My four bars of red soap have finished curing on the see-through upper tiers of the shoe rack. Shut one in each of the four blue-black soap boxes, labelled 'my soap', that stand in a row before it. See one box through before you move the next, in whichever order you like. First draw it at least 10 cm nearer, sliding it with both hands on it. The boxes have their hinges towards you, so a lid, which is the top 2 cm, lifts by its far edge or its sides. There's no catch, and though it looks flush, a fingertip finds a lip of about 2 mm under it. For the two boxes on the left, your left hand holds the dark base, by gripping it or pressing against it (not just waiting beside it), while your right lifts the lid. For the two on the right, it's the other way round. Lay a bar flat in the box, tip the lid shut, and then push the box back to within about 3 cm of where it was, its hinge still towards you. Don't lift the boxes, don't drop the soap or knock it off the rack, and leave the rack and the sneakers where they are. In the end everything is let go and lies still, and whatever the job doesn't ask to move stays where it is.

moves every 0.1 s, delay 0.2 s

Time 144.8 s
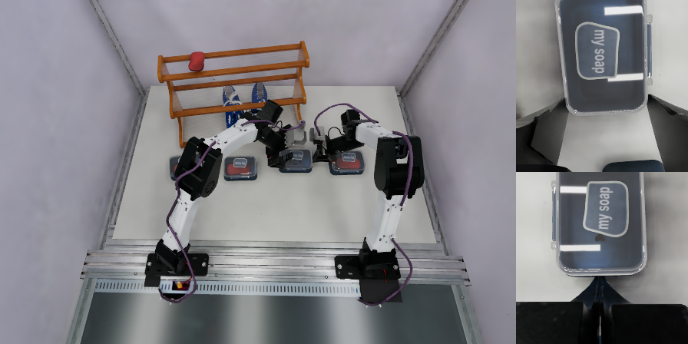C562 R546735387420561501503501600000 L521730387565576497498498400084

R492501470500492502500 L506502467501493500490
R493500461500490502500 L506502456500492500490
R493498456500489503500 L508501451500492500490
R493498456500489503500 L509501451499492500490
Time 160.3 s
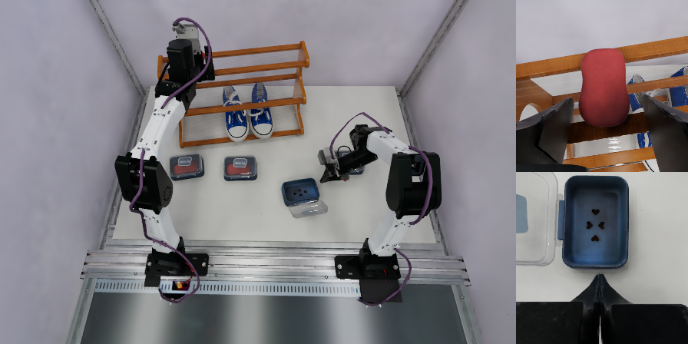C562 R550725360421560484480501598000 L447663437498530596600501501076

L501496500
L501497500
L501498500
L500498500
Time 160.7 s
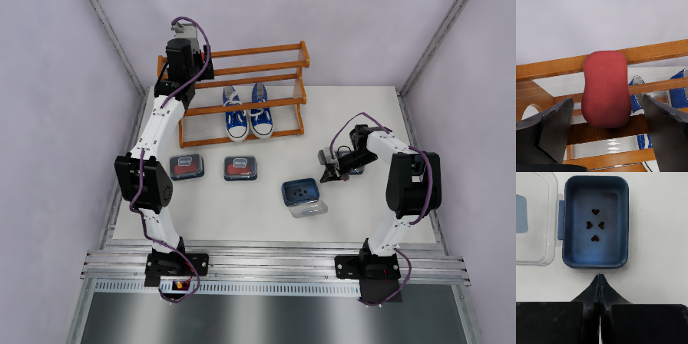C562 R550725360421560484480501598000 L447662437498529596600501502076

hold
hold
L500499500501500500460
L500499500501500500460
L500499500501500500464
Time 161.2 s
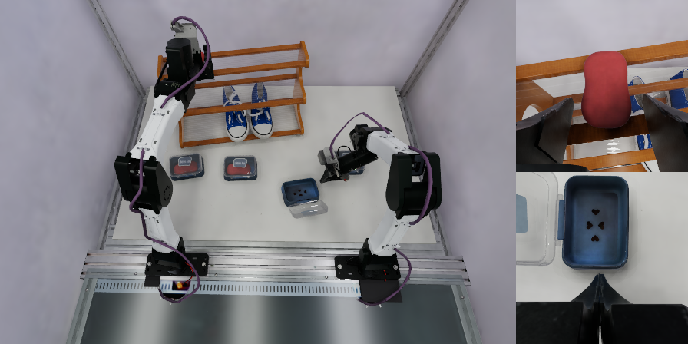C562 R550725360421560484480501598000 L447662437498529596600501502066

L500499500501500500480
L500499500501500500480
L500500500501500500480
L500493491498500501490
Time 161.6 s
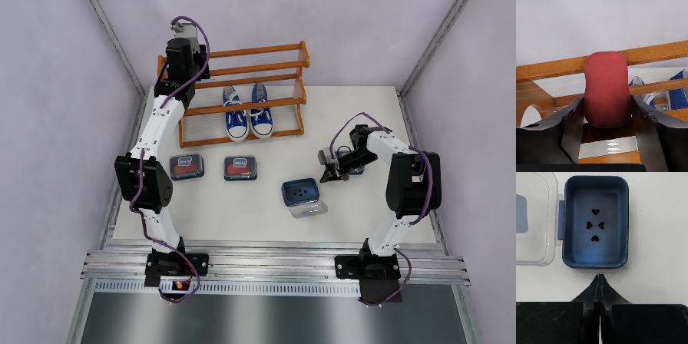C562 R550725360421560484480501598000 L447662437498529596600500502050

L499487482495500501490
L499476474496499501490
L500463466499499500490
L503465456500501500490
L502466448501503500490
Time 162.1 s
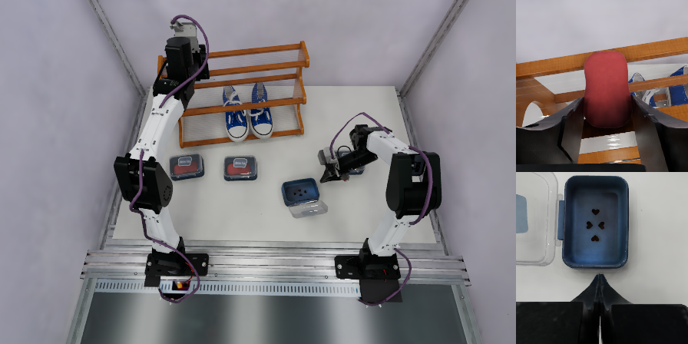C562 R550725360421560484480501598000 L446661435498533594600501502050

L507469443502510501490
L512479443502516502490
L517492447501520502490
L521503452501522503490
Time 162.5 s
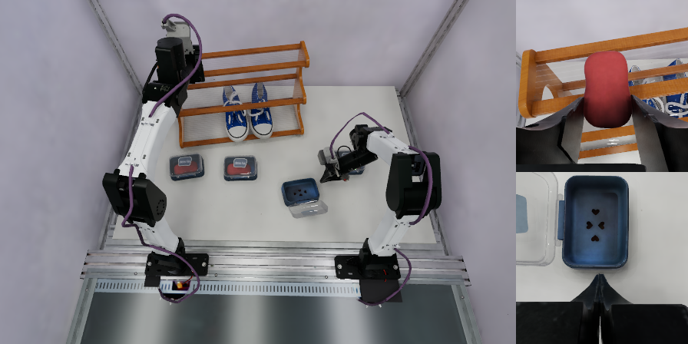C562 R550725360421560484480501598000 L446651421502529596600500498050

L528510457501522503490
L532512461502521504490
L534513466503520503490
L536514469503519503490
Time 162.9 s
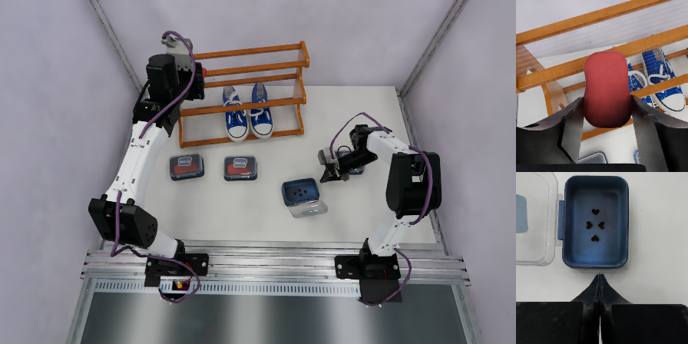C562 R550725360421560484480501598000 L451656408519532593598500480050

L538515471503519503490
L538517473503519503490
L537518473503518503490
L537518473503518502490
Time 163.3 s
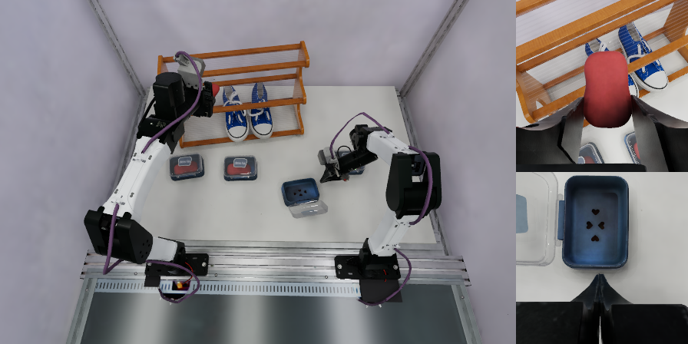C562 R550725360421560484480501598000 L460664400533533588594501465050

L537518473503518502490
L537517473504519502490
L537518473504519502490
L537519473504519502490
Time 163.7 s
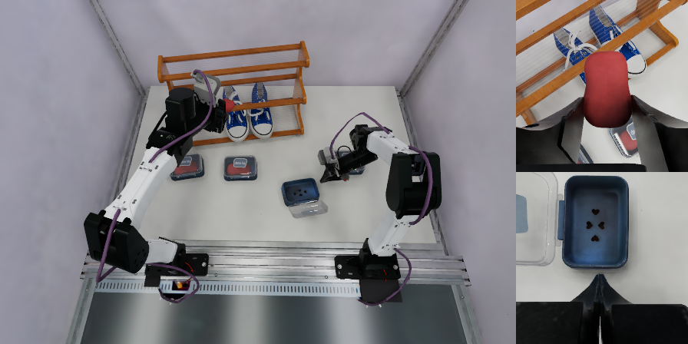C562 R550725360421560484480501598000 L470673393546536582587501451050

L537519473503519501490
L537520473503519501490
L536521475502518501490
L535523475502518502490
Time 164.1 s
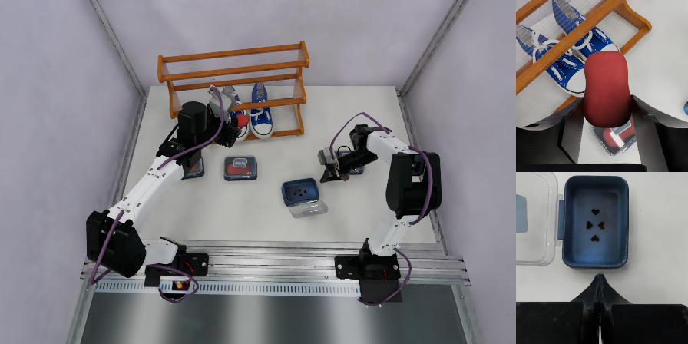C562 R550725360421560484480501598000 L480682386558537573578501437050

L535524476501519502490
L534528476500519502490
L535531475500519503490
L537535474499519503490
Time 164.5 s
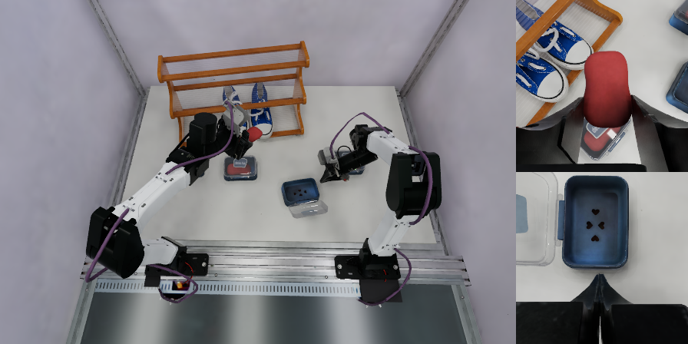C562 R550725360421560484480501598000 L490688379568538563568502426050

L538535472499519503490
L537533472500519502490
L536532472500519502490
L535531471500519501490
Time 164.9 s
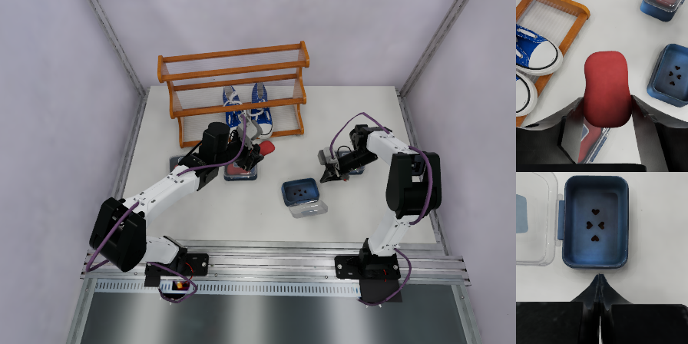C562 R550725360421560484480501598000 L500698372576541551555501417050

L536530471500520501490
L535531470500520501490
L535530470500520501490
L533529471500519501490
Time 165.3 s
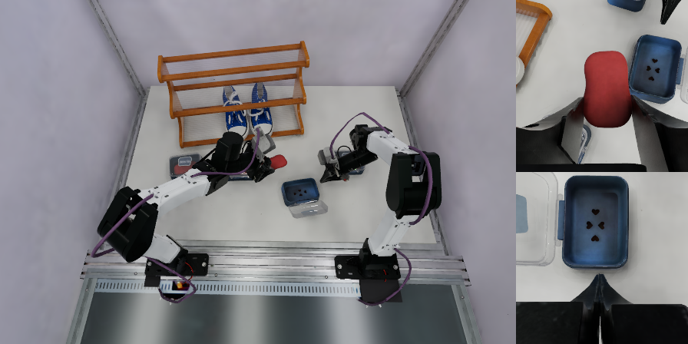C562 R550725360421560484480501598000 L509707365582542538542500409050

L524521477500515501490
L523514480501514500490
L522509484502513499490
L524507485503513499490
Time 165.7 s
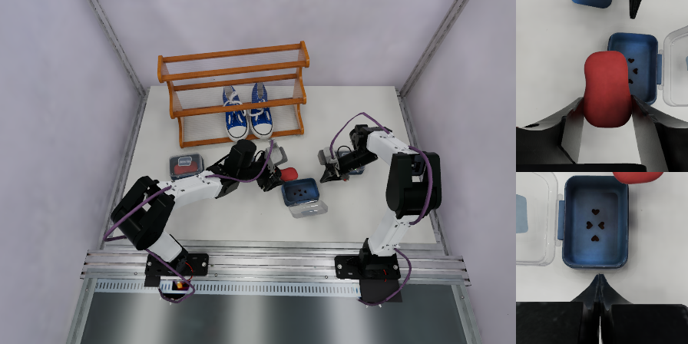C562 R550725360421560484480501598000 L517713360586543526530499405050

L522505486503512499490
L519502489502510499490
L517499492502508499490
L516499495502506499490
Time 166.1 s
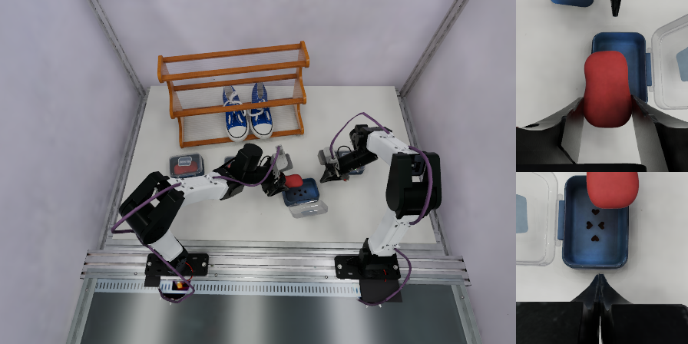C562 R550725360421560484480501598000 L521718356588544520523498403050

L515500494501506499490
L514502494501506500490
L514502494501505500490
L513500495501505500490
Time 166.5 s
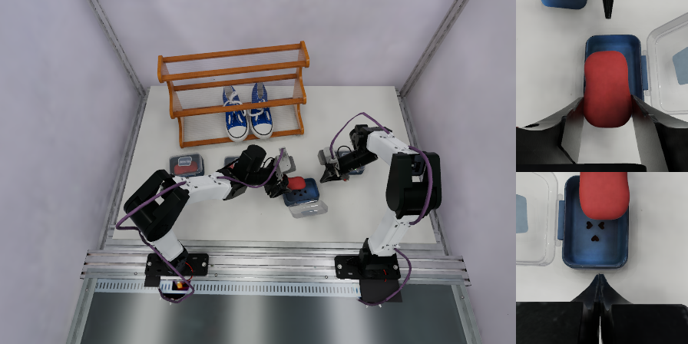C562 R550725360421560484480501598000 L523719356588544518521498402050

L511498495501505499490
L509496497501504499490
L508495497501504499490
L508495497501504499490
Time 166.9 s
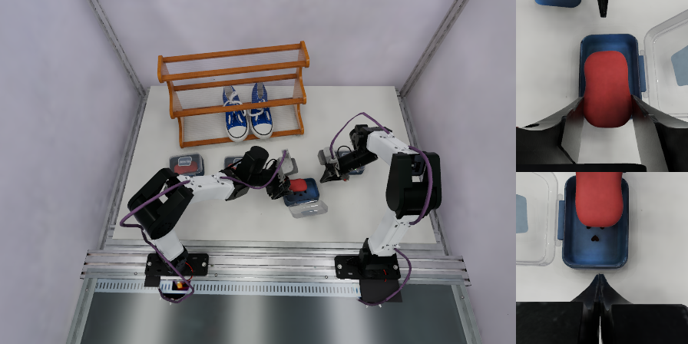C562 R550725360421560484480501598000 L525721355588545516519498402050

L508495497501504499490
L507496496501504499490
L504499496501503500490
L502501496
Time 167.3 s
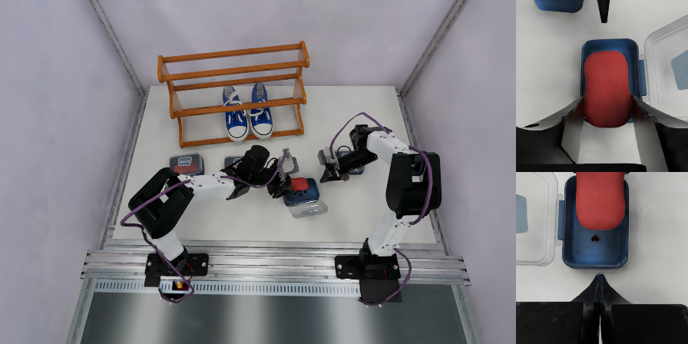C562 R550725360421560484480501598000 L526719355589544516518498402050

L500502498
hold
hold
L499501500
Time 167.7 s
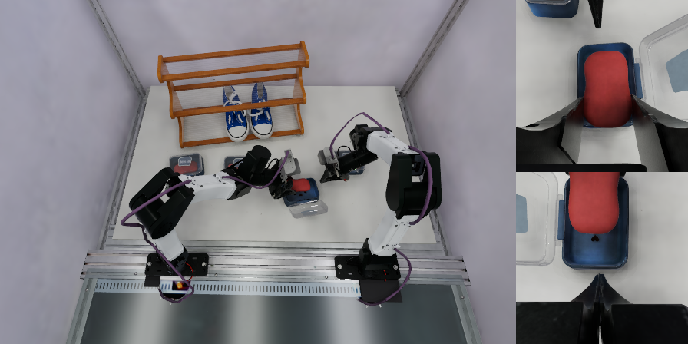C562 R550725360421560484480501598000 L527719354589543514516499401050

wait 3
L505506506500497500490
L511511512502494499490
L515518513502494498490
L517521512502494497490
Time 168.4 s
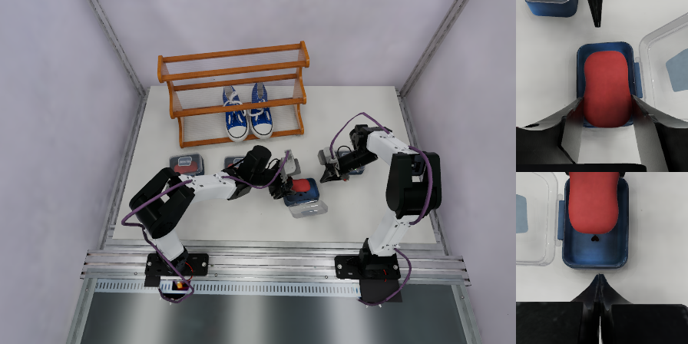C562 R550725360421560484480501598000 L528721355589544514516499401050

L514521509500495498490
L511521506500496498490
L507511506500497498514
L505503506501497498507
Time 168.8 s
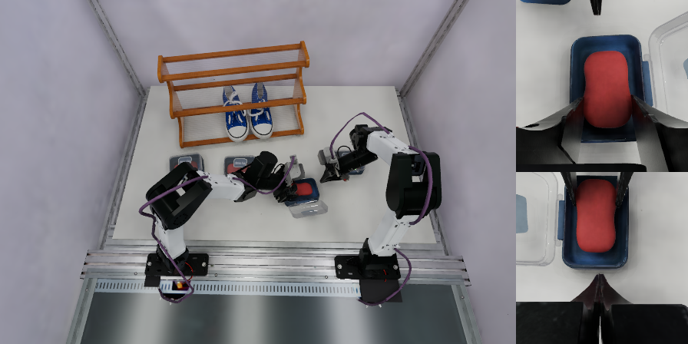C562 R550725360421560484480501598000 L531731355587546514517498401050

L501501504499496499506
L499501503499496500500
L499503503499496500500
L498503503499496500500
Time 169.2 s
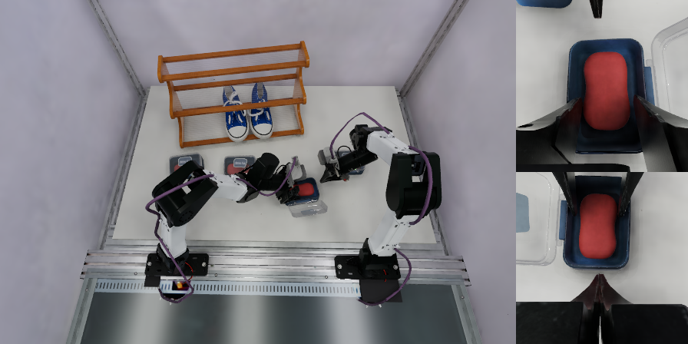C562 R550725360421560484480501598000 L533731356588544515517499401057

L495492500498497501500
L490483497497498503500
L481482493499499505505
L474478490502500506505
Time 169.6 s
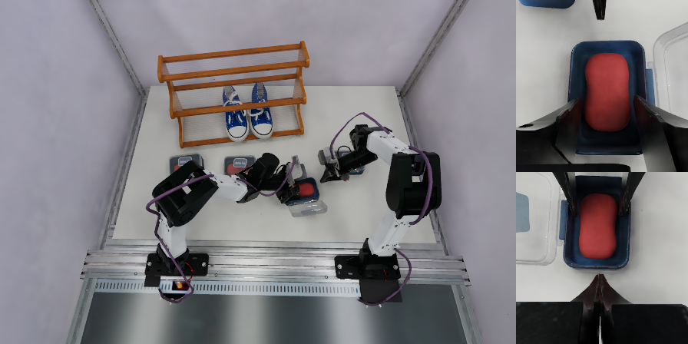C562 R550725360421560484480501598000 L532731356588545516519498402057

R500500499 L470470493509500502518
R500499499 L465472494515500500515
R502504502499508498500 L458485485517500502530
R505509504498516496500 L456493482518500504520
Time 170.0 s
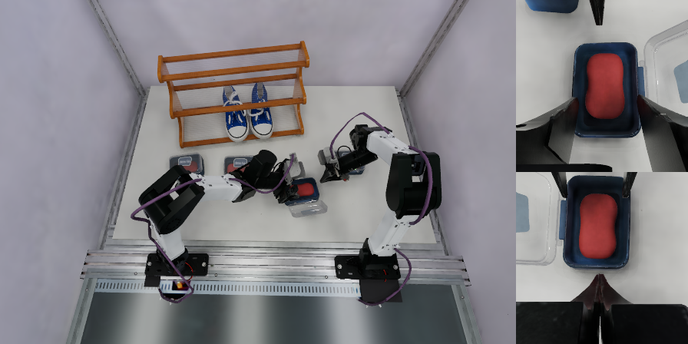C562 R550725360421560484480501598000 L528722354588544518519503402075

R508510504497523495500 L462495480521497505515
R510506506498528494500 L471494479525495505500
R512502508500530493500 L483496476526494504500
R512502508499531492500 L492499473526493505500
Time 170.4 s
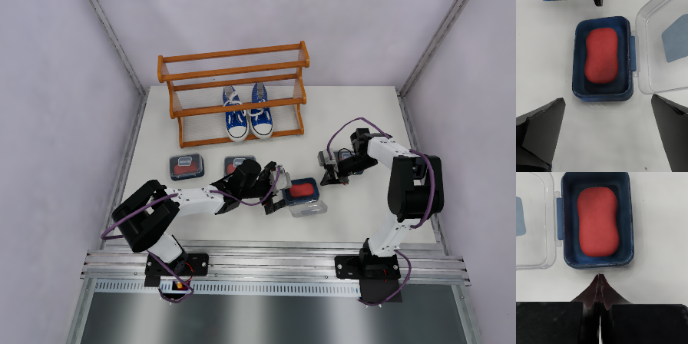C562 R551728358421561493495506600000 L517720347586544527521519404094

R512503506498532492500 L507499482521495503500
R512504505498532492500 L520497490517497501500
R511504503498532492500 L524498499511499501500
R510503502498532492500 L525503502506500504500
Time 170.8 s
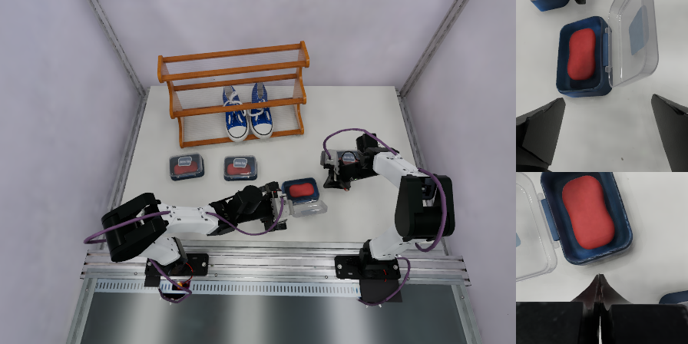C562 R554729357426566511523509597000 L520720335585540533518537409094

R510502503498533492500 L518490505503503503500
R510502502498533492500 L511477505501505501500
R511501501498534492500 L501476509499505502500
R512501501498534492500 L495478511497506502500
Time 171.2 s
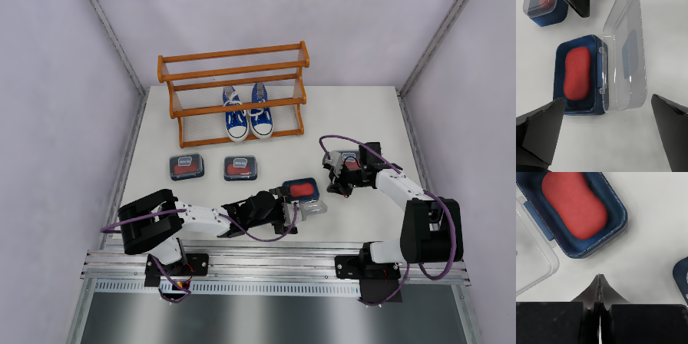C562 R556730354436572527549510587000 L527720336585541534516541410094

R512500500498534493500 L492480519494505501500
R513500500499534493500 L492484522492505501500
R515502495497535492500 L491491526488505501500
R515503491496534491500 L492496528485505500500
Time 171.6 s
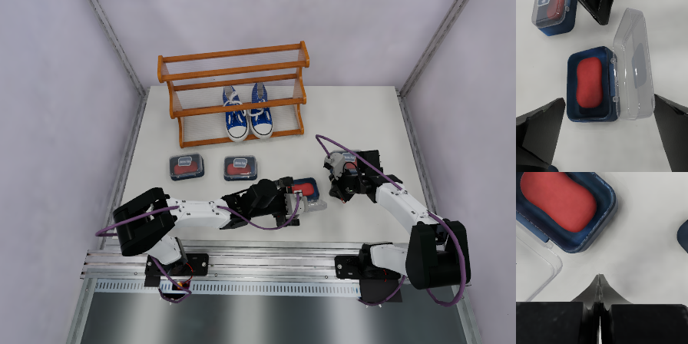C562 R559730351451578539571510569000 L527714342586542530514536408094

R516503491497535491500 L491502533485504499500
R517503490496535491500 L491508535486504499500
R516498494498536492500 L490511532486503500500
R515492500500537492500 L489509530487503500500
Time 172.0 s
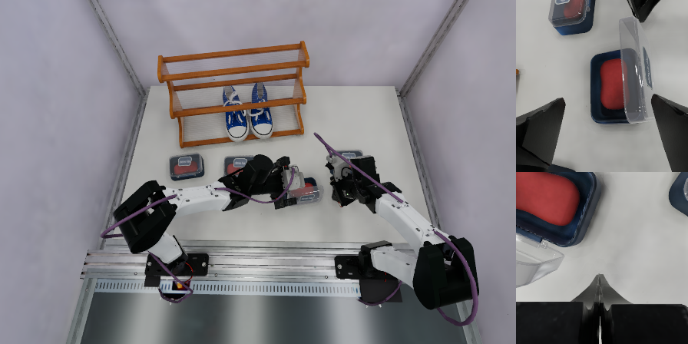C562 R561730347468583546588507548000 L526711355587542526515526405094

R510490500501530493500 L481506513486502499500
R506487502502523494500 L472506498485502499500
R504486507505516496500 L467507484483502499500
R503486510506511498500 L467506477483503499500
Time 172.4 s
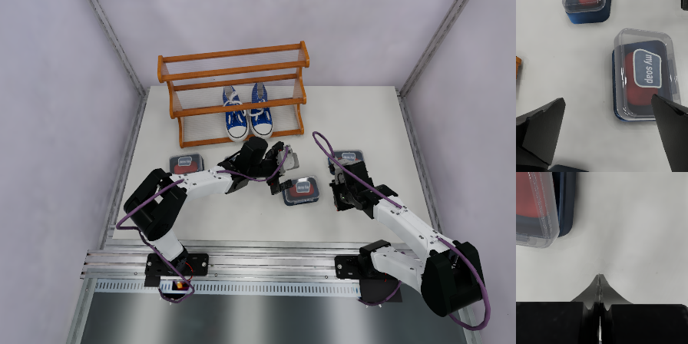C562 R562731343485588546597503526000 L522713364587544523517517403094

R503488511507508499500 L469503474484504499500
R502489512507506499500 L474500476486504499500
R501488514508505499500 L478500481489503499500
R501488514508504499500 L480501485492502499500
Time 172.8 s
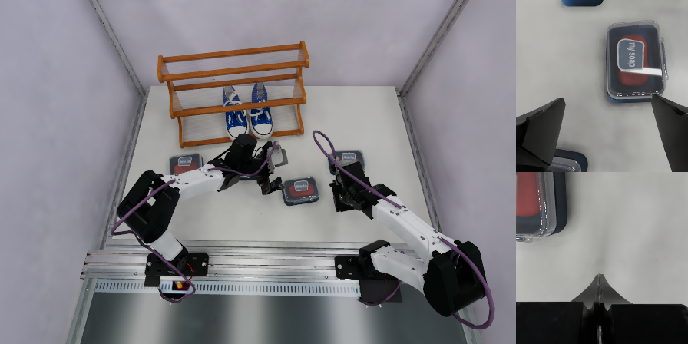C562 R563730342489588545598502520000 L515714362588545517517505402094

R500489513507503500500 L481501488494502499500
R499491511506502500500 L482499490495501499500
R499495508504501501500 L483498491496501499500
R498498505 L484497492497501499500
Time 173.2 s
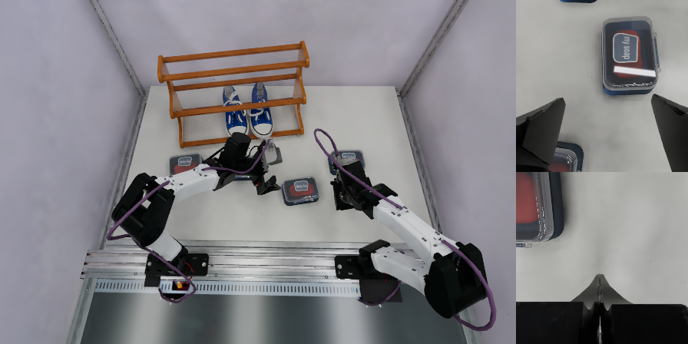C562 R564728344492586550599500516000 L512713361588544516517502401094

R498500503 L485499491497501500500
R499500501 L487501490497502500500
L489503489496502500500
L490503488496502500500
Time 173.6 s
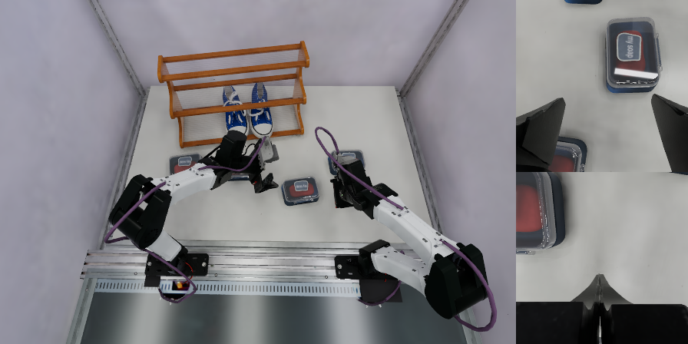C562 R563727346492585552599500516000 L511711362589543517518502402094

L490504489497502501500
L490504489497502501500
L491503491497502501500
L495501494
